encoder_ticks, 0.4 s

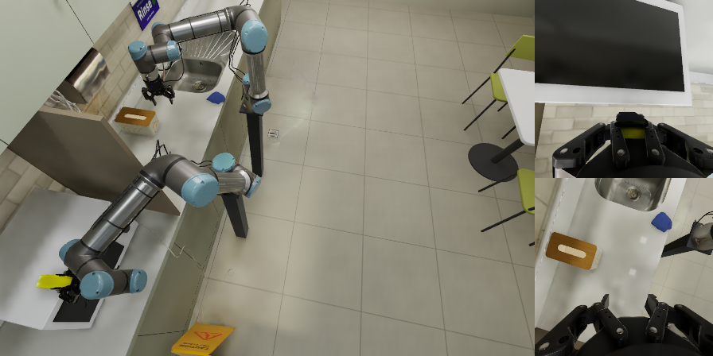R joints 121 -87 89 -92 -90 -78, 373 73 309, -1 -1 -100, -95 -32 1, 79. L joints 155 -55 64 6 -217 191, 391 960 318, 97 20 -16, -20 98 -3, 38. Camera -353 928 1293, 10 -47 -87, -98 -21 0
3424,1058,3064,999,1023,1161,79,3814,1420,2780,2117,-424,4217,38

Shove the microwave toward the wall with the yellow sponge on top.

3424,1058,3064,999,1023,1161,79,3834,1390,2841,2054,-399,4187,0
